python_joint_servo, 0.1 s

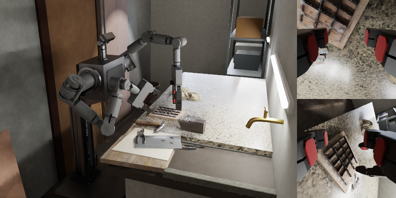R joints 143 -96 53 113 61 -90 111, 325 100 97, 7 86 -51, 45 43 78, 106. L joints 147 -100 -97 -36 1 -84 -37, 483 193 55, 4 0 -100, -37 93 -2, 106. Camera 936 -1679 798, -32 88 -34, 94 34 0
right.servo_j([2.498, -1.681, 0.930, 1.967, 1.060, -1.572, 1.937])
right.gripper.move(0.106)
left.servo_j([2.559, -1.751, -1.699, -0.625, 0.015, -1.472, -0.649])
left.gripper.move(0.106)

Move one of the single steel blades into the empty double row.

right.servo_j([2.431, -1.668, 0.979, 1.947, 1.076, -1.555, 2.001])
left.servo_j([2.540, -1.757, -1.674, -0.643, -0.007, -1.470, -0.806])
